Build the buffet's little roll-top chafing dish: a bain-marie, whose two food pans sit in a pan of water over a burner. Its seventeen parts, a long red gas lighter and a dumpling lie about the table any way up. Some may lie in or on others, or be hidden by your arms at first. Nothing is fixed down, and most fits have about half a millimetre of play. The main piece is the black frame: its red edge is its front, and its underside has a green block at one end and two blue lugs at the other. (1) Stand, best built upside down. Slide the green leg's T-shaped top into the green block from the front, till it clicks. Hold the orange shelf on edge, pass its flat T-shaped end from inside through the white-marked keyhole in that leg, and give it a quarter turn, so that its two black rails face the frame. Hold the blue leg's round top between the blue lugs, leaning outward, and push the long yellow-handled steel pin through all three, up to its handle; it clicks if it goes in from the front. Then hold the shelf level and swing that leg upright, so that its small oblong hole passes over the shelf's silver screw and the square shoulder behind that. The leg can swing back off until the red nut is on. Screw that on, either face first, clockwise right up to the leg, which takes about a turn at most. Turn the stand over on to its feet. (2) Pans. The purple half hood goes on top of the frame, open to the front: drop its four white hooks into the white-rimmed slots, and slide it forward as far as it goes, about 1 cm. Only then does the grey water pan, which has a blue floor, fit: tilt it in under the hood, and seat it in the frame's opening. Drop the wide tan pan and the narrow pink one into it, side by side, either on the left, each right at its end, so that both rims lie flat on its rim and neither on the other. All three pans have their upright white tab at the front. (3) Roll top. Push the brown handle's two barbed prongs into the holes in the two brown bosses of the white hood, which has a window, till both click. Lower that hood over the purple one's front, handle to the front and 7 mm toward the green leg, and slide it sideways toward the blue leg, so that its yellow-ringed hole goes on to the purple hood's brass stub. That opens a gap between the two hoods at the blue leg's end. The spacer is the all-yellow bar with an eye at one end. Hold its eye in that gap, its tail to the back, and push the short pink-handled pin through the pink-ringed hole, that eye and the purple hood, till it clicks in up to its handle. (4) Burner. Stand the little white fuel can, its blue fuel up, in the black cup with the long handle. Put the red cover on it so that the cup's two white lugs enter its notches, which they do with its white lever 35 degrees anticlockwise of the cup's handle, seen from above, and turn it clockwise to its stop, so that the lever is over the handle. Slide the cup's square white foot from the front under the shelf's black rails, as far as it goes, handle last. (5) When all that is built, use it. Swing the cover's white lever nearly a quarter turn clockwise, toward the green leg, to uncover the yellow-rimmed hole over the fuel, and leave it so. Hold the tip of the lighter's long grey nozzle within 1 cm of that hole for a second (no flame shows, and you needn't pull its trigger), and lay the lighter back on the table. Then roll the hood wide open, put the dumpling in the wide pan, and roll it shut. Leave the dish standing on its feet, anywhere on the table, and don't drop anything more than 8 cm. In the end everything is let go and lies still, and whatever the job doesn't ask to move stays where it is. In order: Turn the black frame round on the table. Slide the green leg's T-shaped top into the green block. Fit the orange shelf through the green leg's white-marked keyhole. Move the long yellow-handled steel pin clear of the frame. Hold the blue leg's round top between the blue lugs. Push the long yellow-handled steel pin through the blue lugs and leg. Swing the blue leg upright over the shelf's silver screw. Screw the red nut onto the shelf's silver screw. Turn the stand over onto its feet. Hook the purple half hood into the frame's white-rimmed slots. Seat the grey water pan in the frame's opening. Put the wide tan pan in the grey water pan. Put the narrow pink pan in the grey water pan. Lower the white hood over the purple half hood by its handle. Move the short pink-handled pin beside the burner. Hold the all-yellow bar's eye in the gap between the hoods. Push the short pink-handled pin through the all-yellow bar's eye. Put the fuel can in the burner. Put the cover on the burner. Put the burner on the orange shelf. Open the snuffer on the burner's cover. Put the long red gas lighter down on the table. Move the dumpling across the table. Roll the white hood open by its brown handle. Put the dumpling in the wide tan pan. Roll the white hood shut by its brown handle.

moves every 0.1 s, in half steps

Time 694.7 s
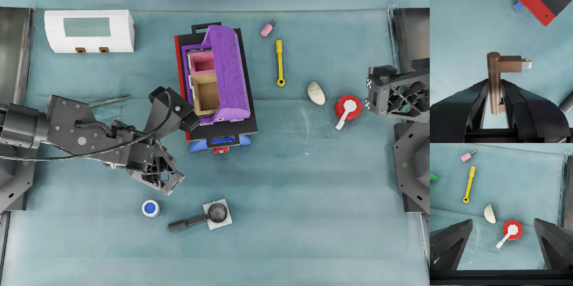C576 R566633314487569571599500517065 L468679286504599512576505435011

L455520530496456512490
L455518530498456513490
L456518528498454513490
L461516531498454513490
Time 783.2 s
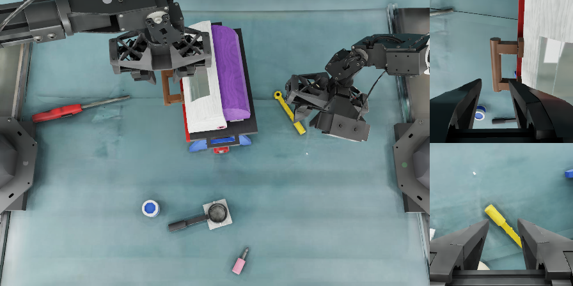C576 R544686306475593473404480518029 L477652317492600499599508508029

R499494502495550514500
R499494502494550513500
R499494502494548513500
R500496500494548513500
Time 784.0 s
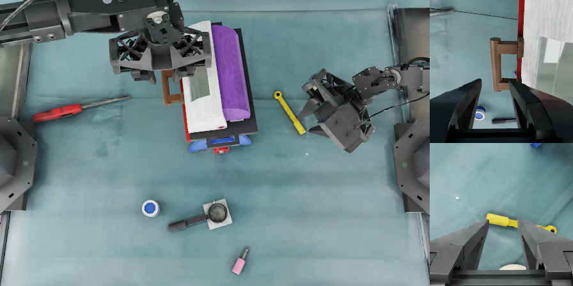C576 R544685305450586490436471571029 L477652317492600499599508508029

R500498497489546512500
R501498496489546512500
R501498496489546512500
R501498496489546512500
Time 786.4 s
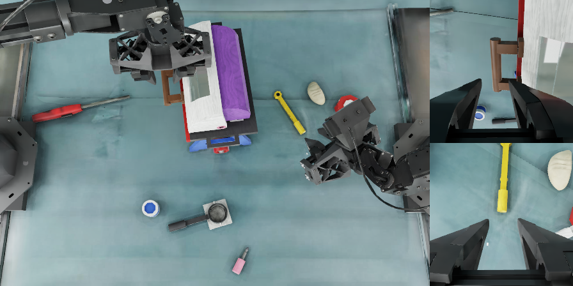C576 R548688302463572559585500553029 L477652317492600499599508508029

R490496500502512504500
R488494499
R490494498
R490494498
R490494500
R490494500
R490494500
R490494500
R490494500
R490494500
R490494500
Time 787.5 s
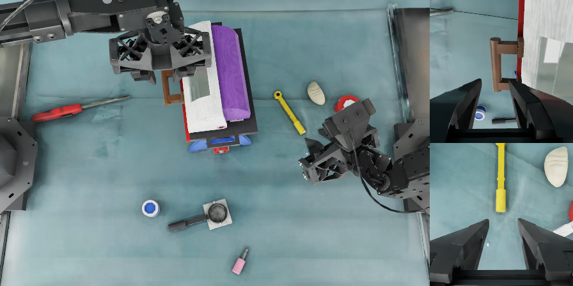C576 R548688302465572560587500550029 L477652317492600499599508508029

R490494500
R490496500
R493496500
hold
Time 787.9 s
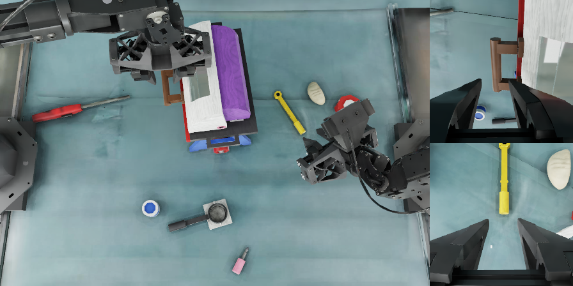C576 R547688302464571560586501550029 L477652317492600499599508508029

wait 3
R492512511
R491524520
R491526523
R493524524
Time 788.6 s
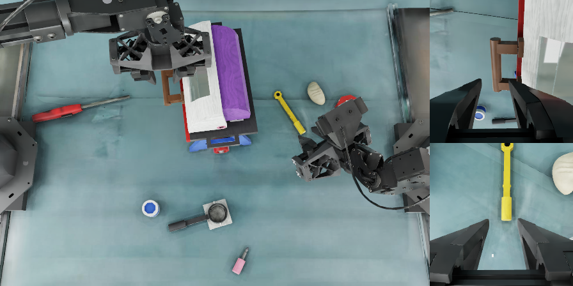C576 R545691304463571560586501551029 L477652317492600499599508508029

R495522521
R496520519
R497514515
R498512513
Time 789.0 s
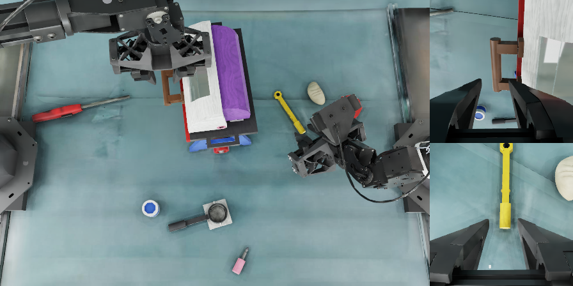C576 R544694307463571560586501551029 L477652317492600499599508508029

R496512512
R497514515
R497512515
R500508510
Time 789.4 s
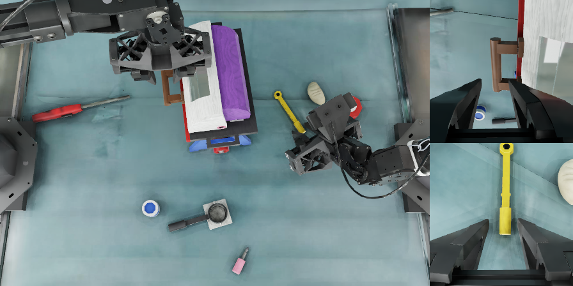C576 R543696308463571560586501551029 L477652317492600499599508508029

R501504506
R502502504
R504502505
R502500504
R502500504
R504502505
R504502505
R504502505
R504502505
R504500505
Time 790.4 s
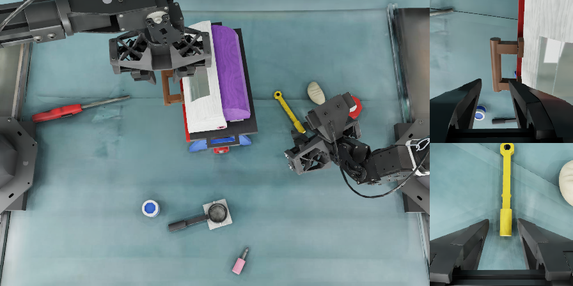C576 R543696308463571560586501551029 L477652317492600499599508508029

R504500505
R503502502
hold
hold
R502502501501502498471
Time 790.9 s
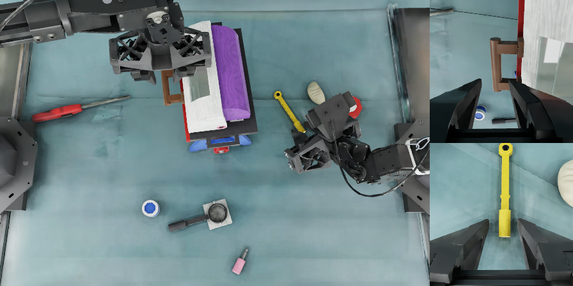C576 R543696309464571560586501551029 L477652317492600499599508508029

R502500501500502500471
R502500501500502500484
R500500500500500500490
R502500501500500500490
R500500500500500500490
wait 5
R500490500 L508488471506504499500
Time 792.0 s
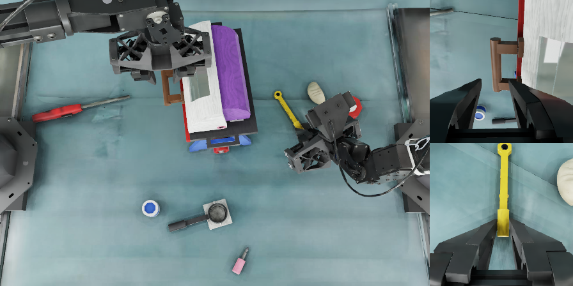C576 R543696309464571560587501550011 L477652317492600499599508508029

R500480500 L516478445512508496500
R500470500 L521468424516514494500
R499476502 L516472445512512494500
R497476500 L516474450512510494500
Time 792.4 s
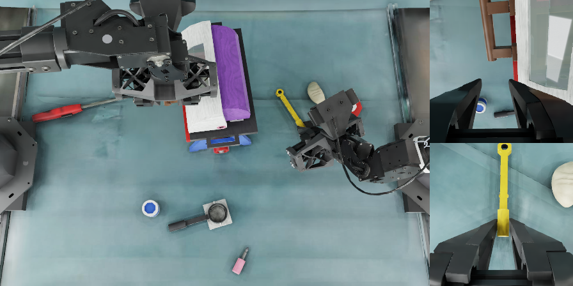C576 R544693309465571561587500550011 L479650307493600506600507501029

R497472500 L518474447516508491500
R497468500 L523472428519510491500
R496476499 L517476444512510494500
R496486499 L516480445512510494500
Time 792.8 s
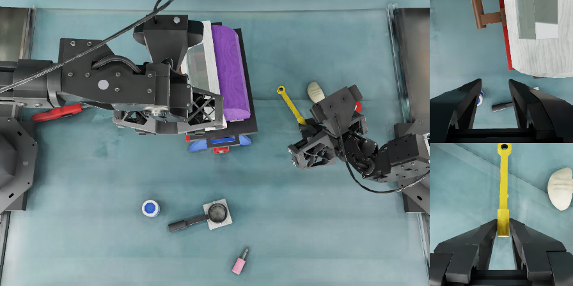C576 R544690309465571561587500550011 L482647295496599515600504496029

R496492499 L519484445515508493500
R496492499 L523486428517512493500
R496494499 L520490443513510495500
R496494499 L519498445512510496500
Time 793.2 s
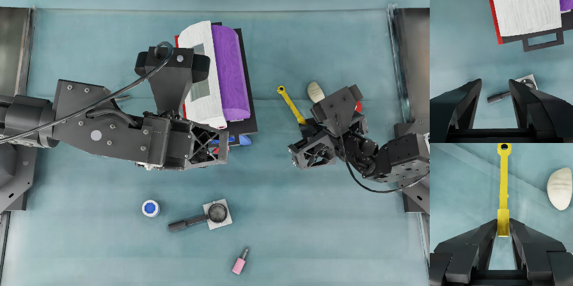C576 R544689309465571561587501550011 L485645284501597524599501490029

R496494499 L521502442515508496500
R496494499 L525504430518512495500
R496494499 L517504444514510498500
R496494499 L519506445514510498500
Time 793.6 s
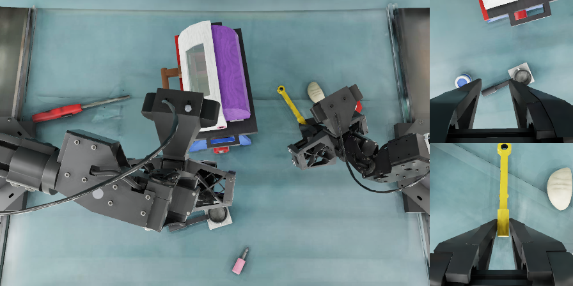C576 R544689309465571561587501550011 L488645274505595532599500484029

R496494499 L523510443515508496500
R496494499 L525512430518510495500
R496494499 L519508445513510495500
L518512447513510495500
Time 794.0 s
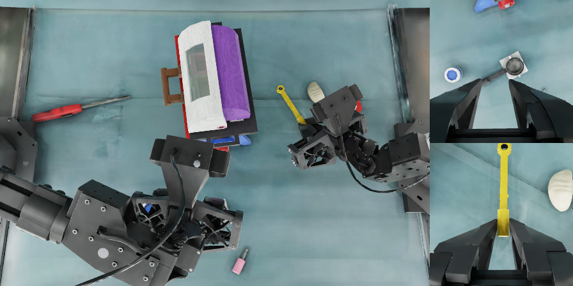C576 R543689309464571561587501550011 L490647263509592538598500478029

L525518447516508494500
L528524432518510495500
L516516445512510496500
L516520450513510495500
